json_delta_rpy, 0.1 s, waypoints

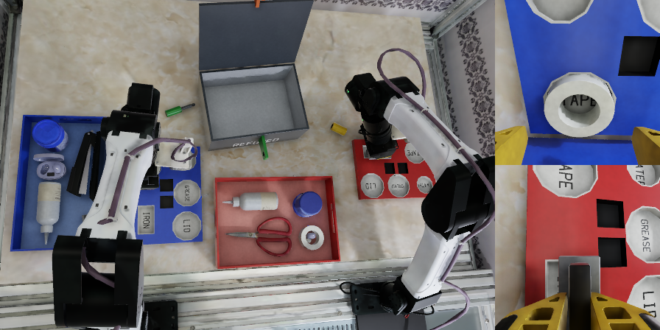R 364 -313 49, -21 -54 -81, -97 2 24, 13. L 333 271 56, 0 1 -100, -100 -2 0, 70. Camera 153 202 860, 20 -19 -96, -5 -98 19

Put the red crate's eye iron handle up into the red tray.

{"right": {"position": {"x": 2.6, "y": -0.6, "z": -7.2}, "rotation": {"roll": -0.3, "pitch": -1.0, "yaw": 0.0}, "grip": 0.00}, "left": {"position": {"x": 0.0, "y": 0.0, "z": 0.7}, "rotation": {"roll": 0.0, "pitch": -0.1, "yaw": 0.0}}}
